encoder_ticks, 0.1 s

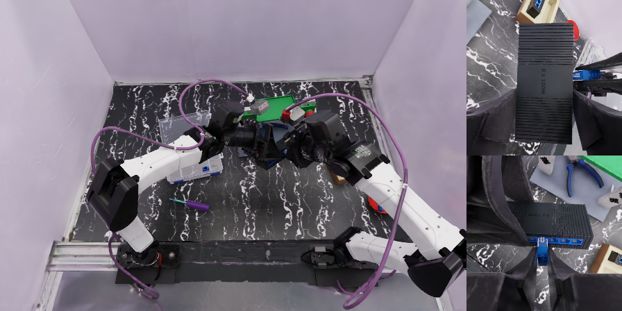R joints 36 61 65 -45 -1 -3, 237 -130 242, 60 45 -66, 63 -78 4, 12. L joints -44 93 72 -8 28 -27, 260 -83 214, 21 -88 -43, -65 -45 61, 67. Camera -186 13 939, 51 2 -86, 1 -100 -2
2456,2743,2793,1531,2035,2013,12,1542,3111,2863,1958,2372,1743,67

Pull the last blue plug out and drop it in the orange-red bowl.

2464,2705,2816,1473,2059,2021,0,1556,3113,2860,1924,2325,1752,50
